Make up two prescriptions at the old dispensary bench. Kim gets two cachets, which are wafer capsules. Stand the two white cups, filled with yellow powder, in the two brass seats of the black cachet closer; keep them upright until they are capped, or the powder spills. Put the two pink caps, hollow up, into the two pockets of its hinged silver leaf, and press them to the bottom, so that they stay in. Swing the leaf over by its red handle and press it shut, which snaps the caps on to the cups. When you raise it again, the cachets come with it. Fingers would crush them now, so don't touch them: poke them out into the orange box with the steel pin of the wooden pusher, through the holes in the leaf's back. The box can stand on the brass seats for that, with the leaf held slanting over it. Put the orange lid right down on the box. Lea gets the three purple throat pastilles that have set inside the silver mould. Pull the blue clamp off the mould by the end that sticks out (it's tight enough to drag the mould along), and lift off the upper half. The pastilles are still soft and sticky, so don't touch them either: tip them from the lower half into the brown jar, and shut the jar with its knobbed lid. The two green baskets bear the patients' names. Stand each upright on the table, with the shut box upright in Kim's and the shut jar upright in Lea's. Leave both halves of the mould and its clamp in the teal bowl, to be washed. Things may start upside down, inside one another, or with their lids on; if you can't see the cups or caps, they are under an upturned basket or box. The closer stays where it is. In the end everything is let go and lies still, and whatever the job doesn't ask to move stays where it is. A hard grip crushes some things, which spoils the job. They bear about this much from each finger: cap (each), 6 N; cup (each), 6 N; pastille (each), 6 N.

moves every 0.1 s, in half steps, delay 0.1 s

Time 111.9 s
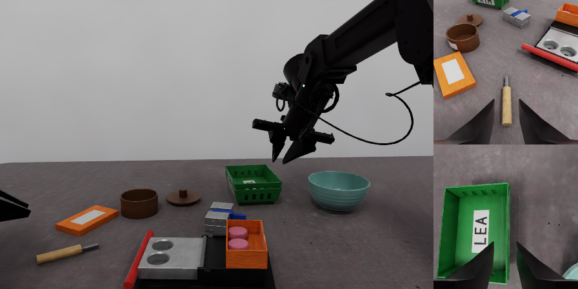C513 R531554445476586546597520513022 L429555378575550544551499414024

hold
R497518512
R493538522500502498500
R491546522
R493540516
R495522512
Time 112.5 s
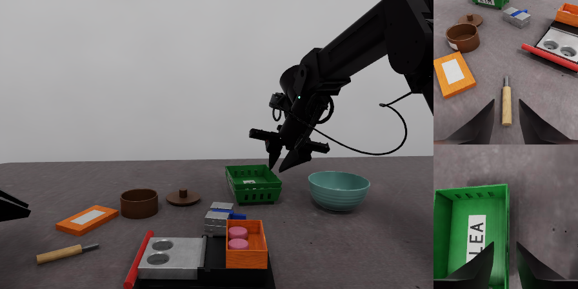C513 R529560448476586545597521512022 L429555378575550544551499414024

R499514510
R500508506
R502506502
R502504500500502498477
R502504500500502498477
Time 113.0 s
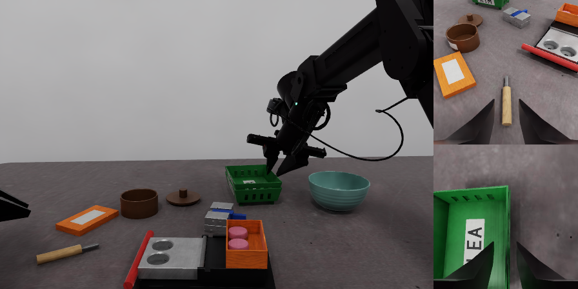C513 R529562450476585546597521512015 L429555378575550544551499414024

R502504500500502498491
R500504500
hold
hold
R502500498
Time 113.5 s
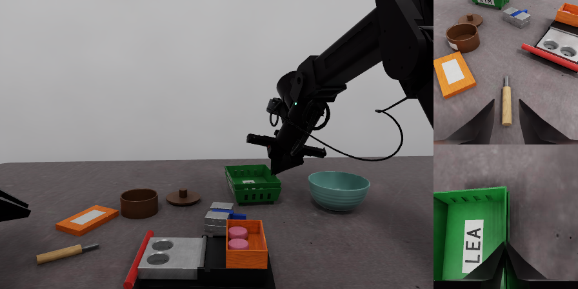C513 R529562450477585547597520512002 L429555378575550544551499414024

R502496498
R502490498
R502486498
R502480498
R500472498
R500454498
R500440498
R505410480502498502499
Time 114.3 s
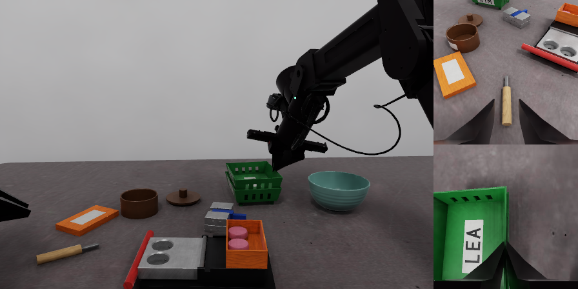C513 R529559450478586546598519511002 L429555378575550544551499414024

R512392463
R519384447502496502499
R521386441
R526396431498494502499
R526404423498494502499
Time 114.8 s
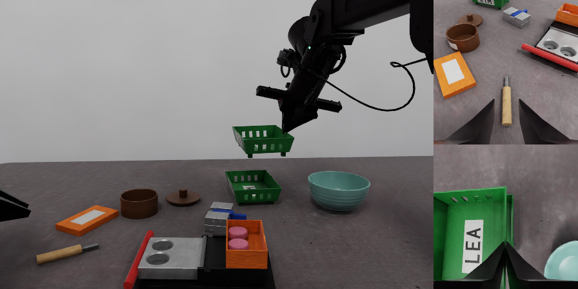C513 R533535441478585547598519512002 L429555378575550544551499414024

R533414414498494502499
R535422408500494502499
R535448412498494502499
R531468420
R528480425
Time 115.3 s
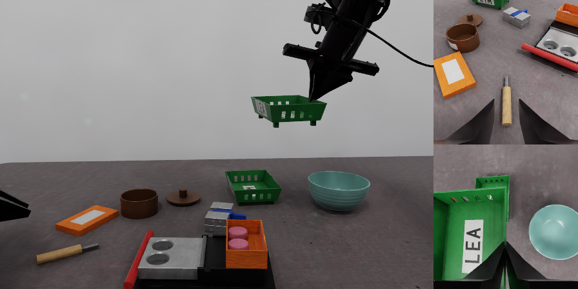C513 R541518422477586546597518514002 L429555378575550544551499414024

R517484453
R517496455502496504499
R521514445502494504499
R528516435502494504499
R514500463506496504499
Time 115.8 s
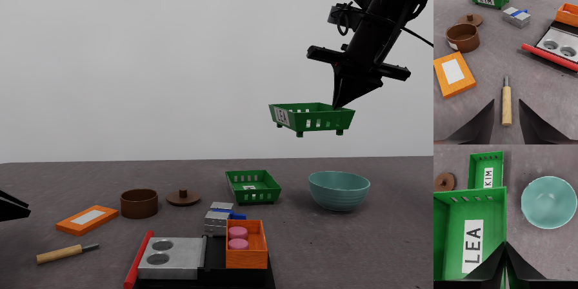C513 R548521408477587543597519514002 L429555378575550544551499414024

R510514472506496504499
R512536469506494504499
R518548459504496502499
R509522476506496502499
R503524488506494504499
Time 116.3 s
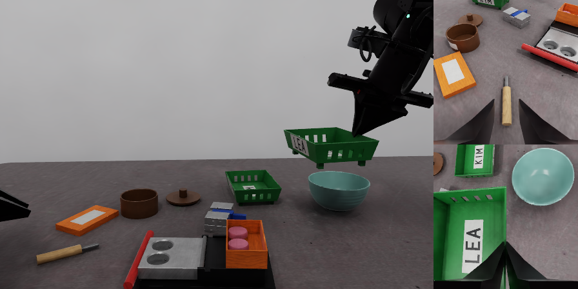C513 R553530399477587543597518515002 L429555378575550544551499414024

R505542488506494504499
R509558482504496504499
R502530492506496504499
R500528500508496504499
R498540500508494504499
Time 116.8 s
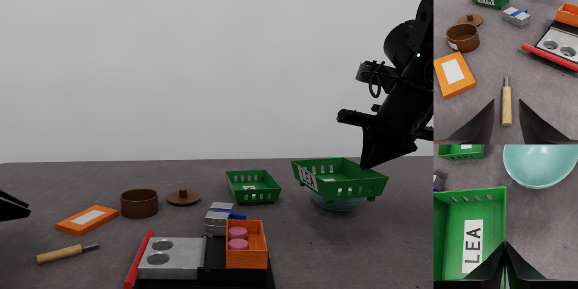C513 R555543395476587542597519516002 L429555378575550544551499414024

R502552496506496504499
R500536502506496504499
R498526508506496504499
R494520508506496504499
R494518504504496504499
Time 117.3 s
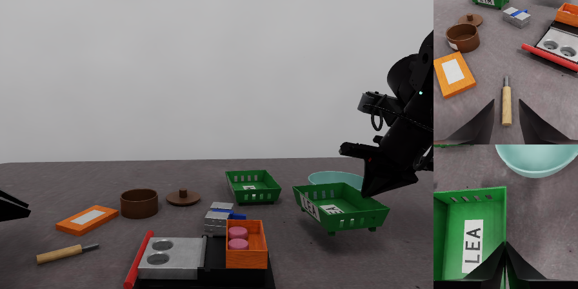C513 R556555394476587543597519517002 L429555378575550544551499414024

R496514504504496504499
R496510504504496504499
R496506504504496504499
R494506504504496504499
R494506504504498504499
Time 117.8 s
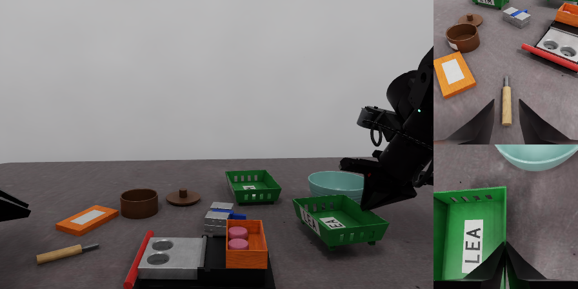C513 R557560394475587543597519518002 L429555378575550544551499414024

R494506502
R494500504
R494496504
R494492502
R494492502
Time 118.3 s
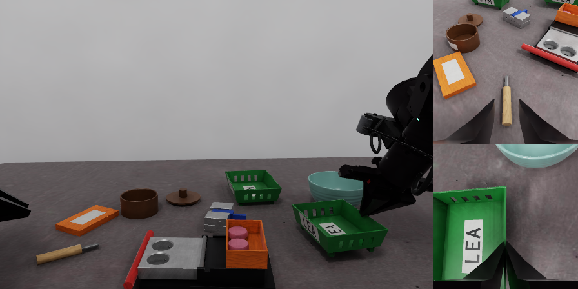C513 R557562395475587544597518518002 L429555378575550544551499414024

R494492502
R494492502
R496492502
R498494502
R500496502
R500496500
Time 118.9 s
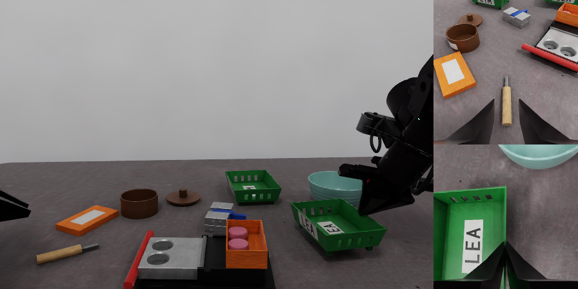C513 R556562394474586544596520519002 L429555378575550544551499414024

hold
hold
hold
hold
R500510500
R500518498502502500499
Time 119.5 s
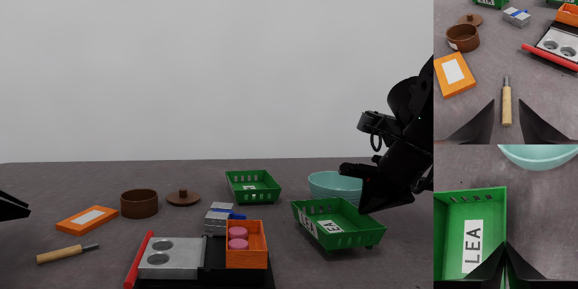C513 R556561395473586544596520519002 L429555378575550544551499414024

R500522498
R500522500
R500516502
R500512500
R500508498
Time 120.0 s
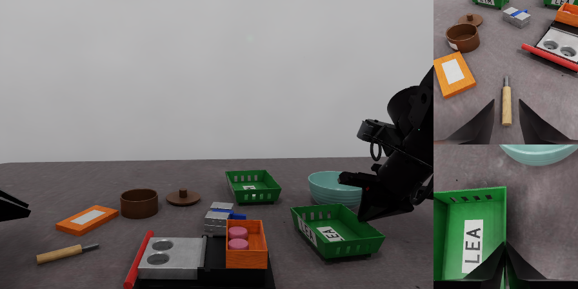C513 R556564395473585546596520519002 L429555378575550544551499414024

R500506498
R500506498498500498514
R500506498498500498510
R500506498498500498506
R502504498
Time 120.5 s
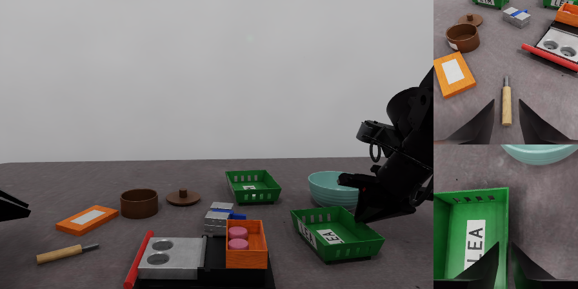C513 R556565395473585545596520519012 L429555378575550544551499414024

R502504500
R502504498
R506484492
R509466486
R485446475500504496505
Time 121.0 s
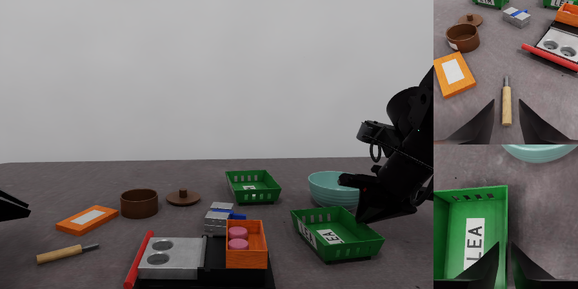C513 R556564394474585545596520518011 L429555378575550544551499414024

R460438466498506492505
R444452463496510492516
R442468463496512492514
R446478465496514492507
R444480469498514492514
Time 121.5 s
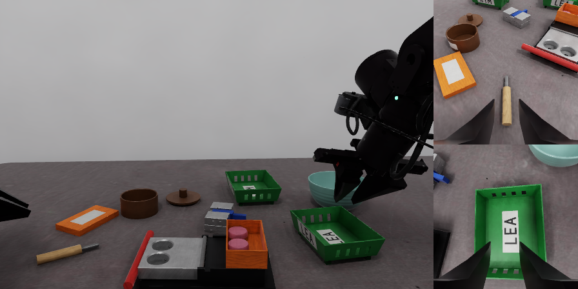C513 R545553387480586546598514515029 L429555378575550544551499414024

R444486471500516492513
R444488471500516492507
R443492473500516492514
R441496473501516490514
R443498473501516490508
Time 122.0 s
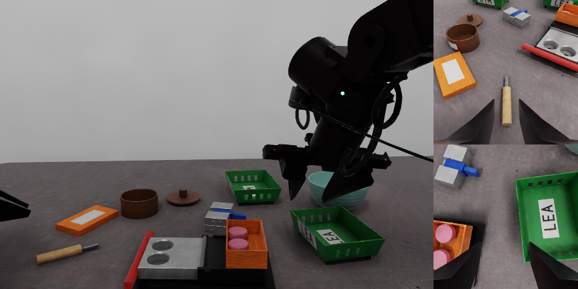C513 R528550380489587548599508509051 L429555378575550544551499414024

R445502473501516490515
R451504477501514490514
R459506480501514490507
R469504486502512492500
R488502493502508494500
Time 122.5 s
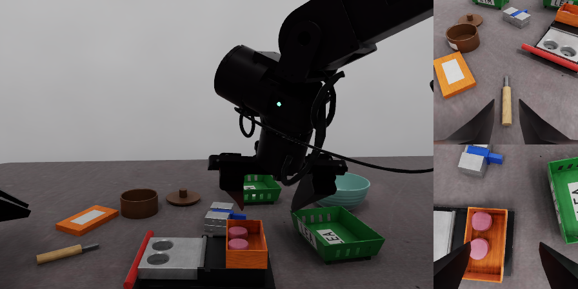C513 R513551374497588548600502501069 L429555378575550544551499414024

R494504496502508494500
R492506496502506494500
R488508495500506494500
R490504495500504494500
R496504498502504494500
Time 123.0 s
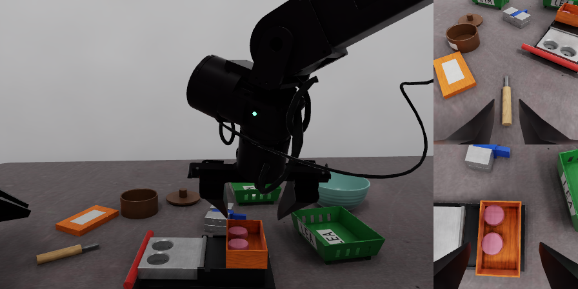C513 R509552372500588547600501498069 L429555378575550544551499414024

R496504498502504494500
R496504498502506494500
R496504498502504494500
R502502500502504494500
R506500502502502494500
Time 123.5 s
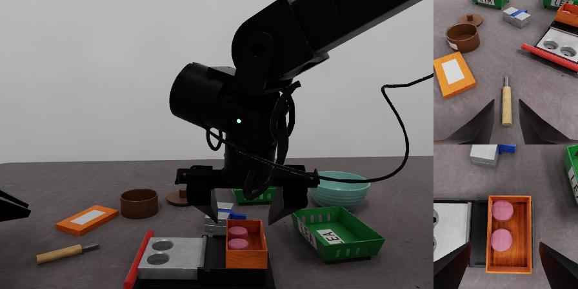C513 R506554371502588547600500496069 L429555378575550544551499414024

R508498502502502494500
R510498503502502494500
R510498503502502494500
R510498503
R506500502
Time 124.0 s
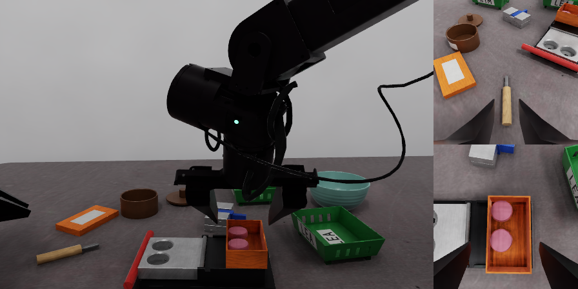C513 R506554371504588548600498496069 L429555378575550544551499414024

hold
hold
hold
hold
R502520508
R503540516
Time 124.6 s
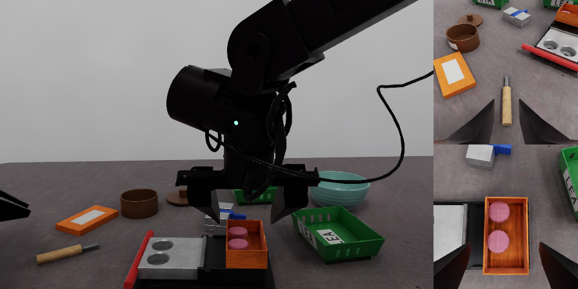C513 R507555371505587548600497495069 L429555378575550544551499414024

R503546520
R497538518
R495526512
R496518506
R496510502
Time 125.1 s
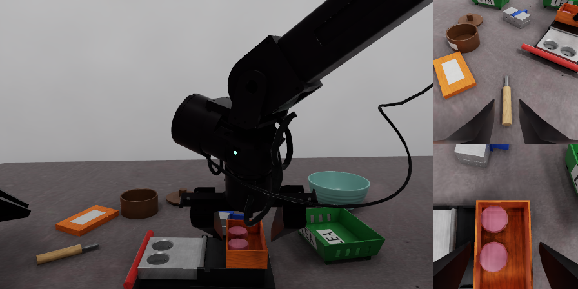C513 R507562375506587549600496494069 L429555378575550544551499414024

R496506500
R498504500498498502472
R498504500498498502472
R498504498498498502485
R498502498498498502489
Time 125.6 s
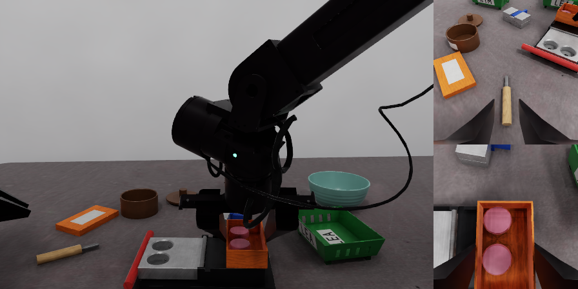C513 R507563375505587549600497495053 L429555378575550544551499414024

R500502498498498502489
R500502498500500500489
R500478504
R501454512500498500490
R509432549500496500490
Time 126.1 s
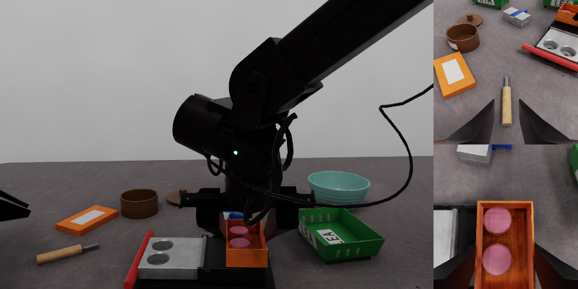C513 R507561375505588548600497496053 L429555378575550544551499414024

R515422581502494500490
R517440587504494498490
R514464575502492496490
R512478567500492494490
R509482549500494496490
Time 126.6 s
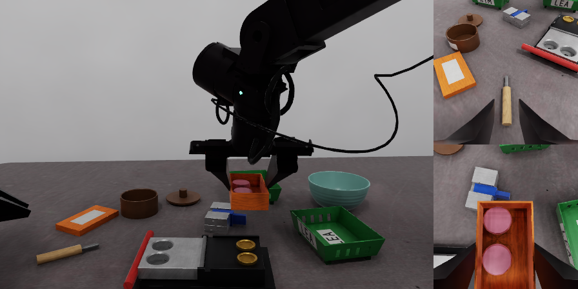C513 R509549392502588548600498499053 L429555378575550544551499414024

R507484552
R506488562500494498490
R512486577
R509488555
R507494554502494498490
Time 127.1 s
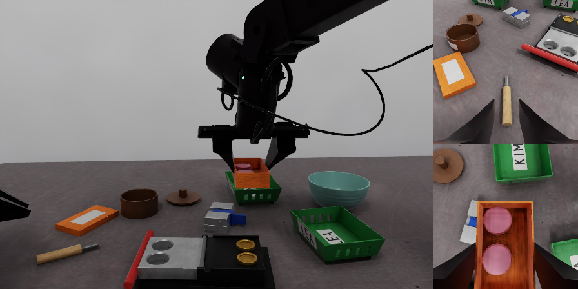C513 R512546407501588548600498501053 L429555378575550544551499414024

R506498564502494498490
R510498579502494500490
R507496556
R505502552
R506506562502496498490
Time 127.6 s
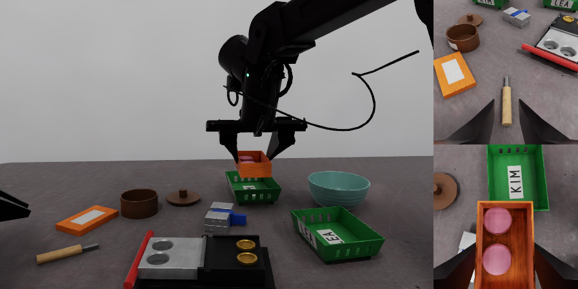C513 R513547422499588548600498505053 L429555378575550544551499414024

R510512575502494498490
R511508555
R507514550
R503520556502496500490
R505524560502494500490
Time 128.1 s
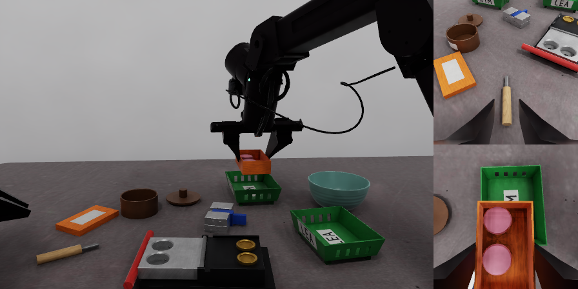C513 R515551435498588548600498508053 L429555378575550544551499414024

R509520553
R504516540
R498516530
R499518524502496500490
R501514522
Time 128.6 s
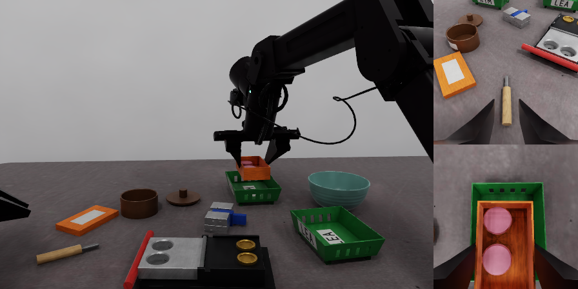C513 R516557444497588547599498510053 L429555378575550544551499414024

R501508520
R499506520
R497506518
R499508518
R501508518
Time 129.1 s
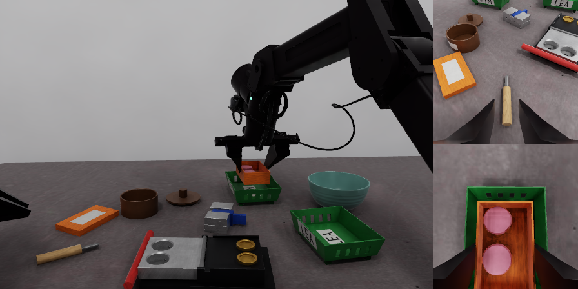C513 R517560447497588547599498511053 L429555378575550544551499414024

R499502514
R499498510
R498496508
R498496506
R498496506
R498498506
R498498506
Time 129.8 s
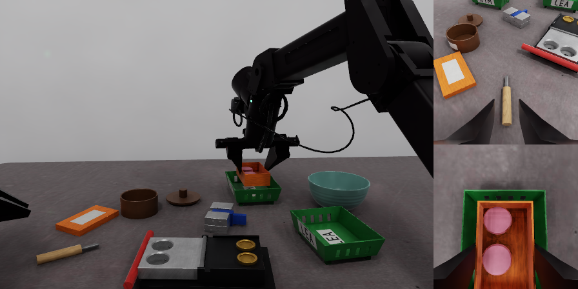C513 R517561448497588548599498511053 L429555378575550544551499414024

R498498504
hold
hold
hold
R500512500502500498490
R500522502
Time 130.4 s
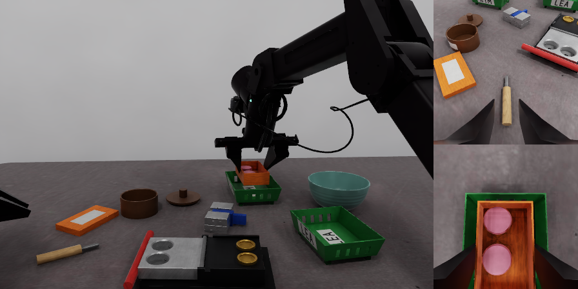C513 R517561449497587548599498511053 L429555378575550544551499414024

R500524502
R500516504504500500490
R502516502
R502516500
R500510502
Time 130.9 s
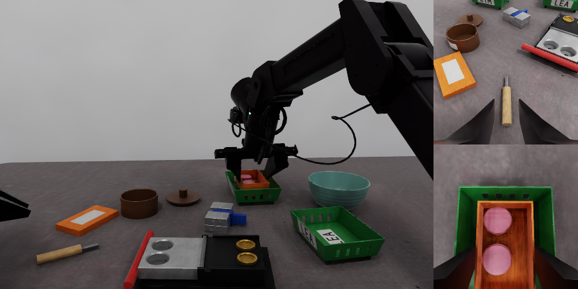C513 R517566449497587549599497511053 L429555378575550544551499414024

R500506500
R500504500
R500508500
R500506500
R502504500
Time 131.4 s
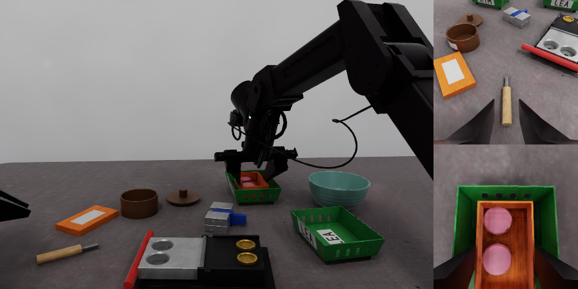C513 R516568449497586550599497511053 L429555378575550544551499414024

R502504498498500500514
R502502498498500500511
R502502498500500500507
R502504498
hold
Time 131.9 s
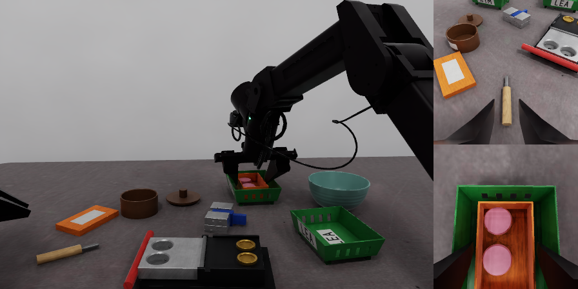C513 R517568449497586550599497511064 L429555378575550544551499414024

hold
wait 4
R500486494 L501506518496490504506
R501472488 L504514538492478508506
R501454482 L501520554489468511516
R501446480 L499522560487464511513
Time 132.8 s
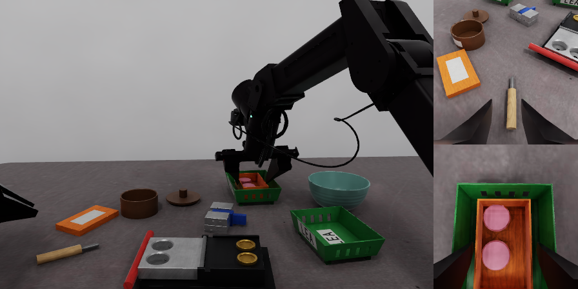C513 R517566448497586550599497511064 L430556382570554547556498417032

R501444484 L497522562487462511519
R500442492 L497522562487460511513
R500462496 L496512542494472508507
R500484494 L496510538496476506518
R500500494 L496512538494476506517
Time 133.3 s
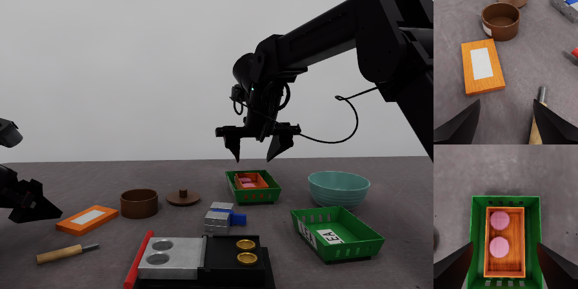C513 R517554447496586551599498512064 L431561393553564556574497433057

R500500496 L498512540496476508509
L494506528498484506500
L495506524498486504500
L497506522498486504500
L499508520498486504500
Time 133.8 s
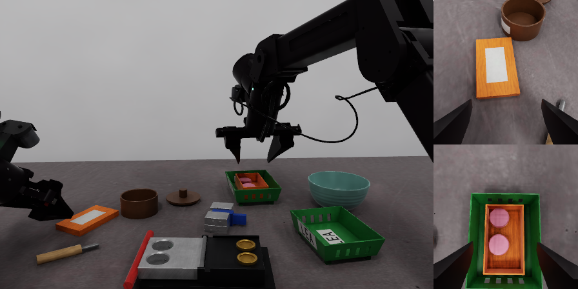C513 R517554446497586550599497511064 L431564399543569559582497443070

L497506520500488504500
L497504522500488504500
L497504522500488504500
L497502520500490504500
L495500514502492502500
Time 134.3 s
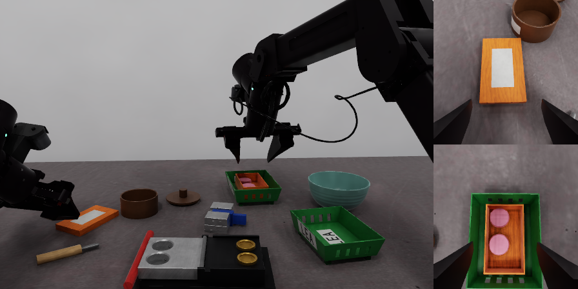C513 R517554446497586550599497511064 L432566402537571560586498450070

L496498508
L496500506
L496500504
L498500504
hold
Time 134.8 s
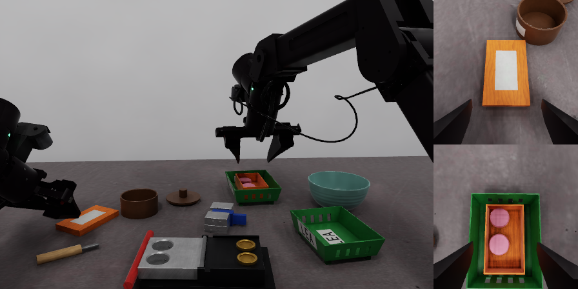C513 R517554446497586550599497511064 L431566403535571561587498452070

hold
hold
hold
hold
R493492480502492500500 L505518510
R486484461504482500500 L513536521498502500500
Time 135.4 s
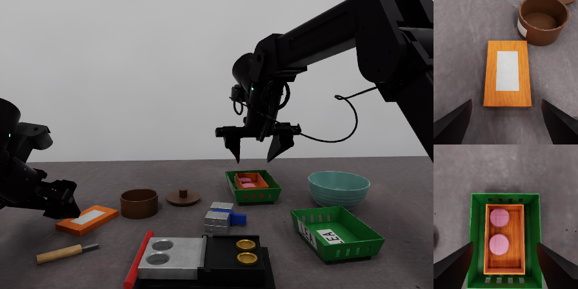C513 R517554445497587550599497511064 L431567403534571561588499452070

R479472447508470500507 L513536521
R471464442512464501507 L511524521
R474472456510470501500 L507512516
R475474454510470501500 L503508512
R477474445510466501500 L501504510
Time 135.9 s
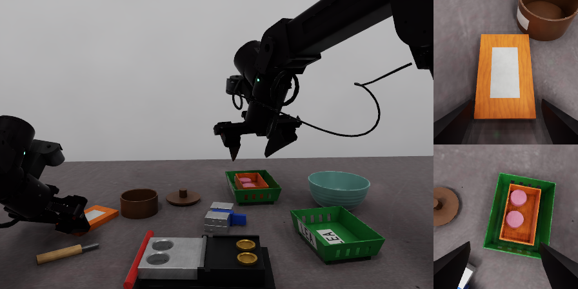C513 R513548432488584553595495530070 L434574407535572560587498451070

R479476453510470501500 L502502508
R475472452512470503500 L502500506
R473472442510466501500
R477474453508470500500
R475472452510470503500 L500498502502500500477
